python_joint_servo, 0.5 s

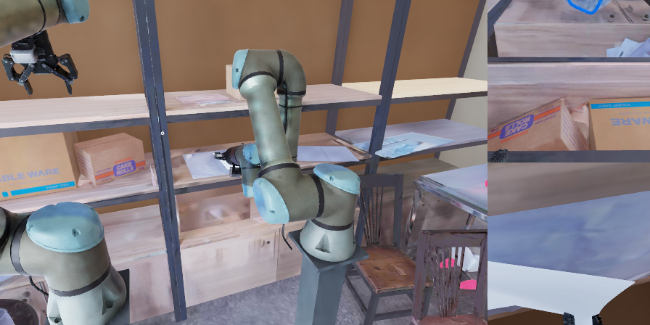R joints 84 -41 131 -247 -75 9, 615 -168 53, 91 17 -38, -7 97 24, 9. L joints 72 -126 113 -103 -82 -15, 375 367 408, 44 1 -90, 0 100 1, 87. Camera -538 142 545, 86 -31 -40, -34 -94 1
right.servo_j([1.465, -0.724, 2.284, -4.304, -1.317, 0.164])
right.gripper.move(0.009)
left.servo_j([1.256, -2.196, 1.970, -1.795, -1.430, -0.264])
left.gripper.move(0.087)

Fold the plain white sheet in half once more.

right.servo_j([1.370, -0.787, 2.309, -4.273, -1.144, 0.332])
right.gripper.move(0.000)
